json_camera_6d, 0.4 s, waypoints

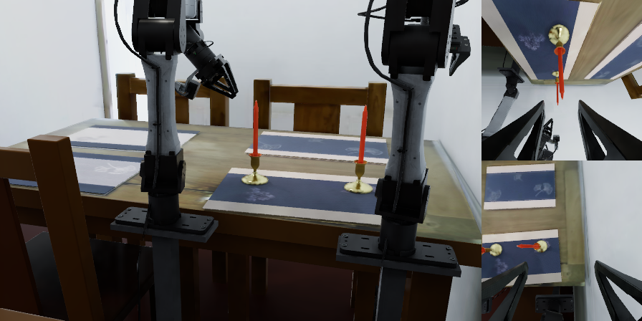R 404 -201 983, 12 68 72, 96 9 -25, 98. L -23 -172 1125, 66 73 17, 12 -33 94, 49. Camera 409, 1 -95 -30
{"right": {"position": [0.404, -0.201, 0.983], "rotation": [0.236, -0.725, 0.647, 0.964, 0.090, -0.251], "gripper": 0.098}, "left": {"position": [-0.023, -0.172, 1.125], "rotation": [-0.745, 0.594, 0.303, 0.120, -0.327, 0.937], "gripper": 0.049}}

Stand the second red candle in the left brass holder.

{"right": {"position": [0.404, -0.201, 0.983], "rotation": [0.236, -0.725, 0.647, 0.964, 0.091, -0.250], "gripper": 0.098}, "left": {"position": [-0.024, -0.173, 1.126], "rotation": [-0.742, 0.605, 0.290, 0.122, -0.303, 0.945], "gripper": 0.050}}
